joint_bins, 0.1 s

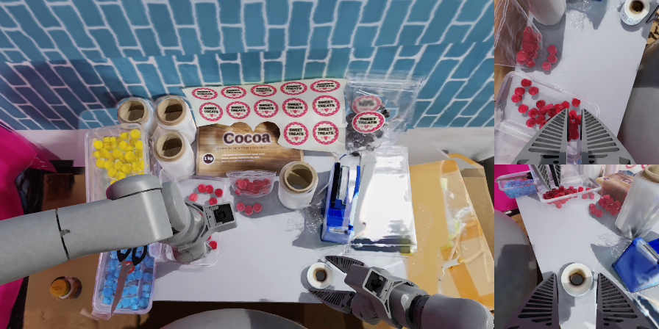R joints -70 -70 -1 -120 33 -35 39, 408 -200 23, 31 55 -78, 87 -50 -1, 71. L joints -45 27 108 -96 -77 68 -13, 477 56 71, 5 -6 -100, -96 -28 -3, 22. Base. Camera 314 -74 954, 36 4 -93, 0 -100 -4

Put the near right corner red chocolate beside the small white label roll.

126 127 136 125 131 124 129 153 129 128 128 129 128 127 128 49 128 128 128
